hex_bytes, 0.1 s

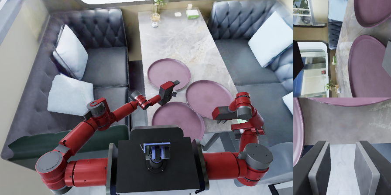R 438 955 469, -3 100 4, 100 2 5, 22. L 182 924 706, 74 20 64, -10 98 -19, 77. Camera 1366, -1 83 56, 100 2 0

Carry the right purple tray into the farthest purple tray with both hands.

7FD7F781A8517ED824B92800800800800800800014
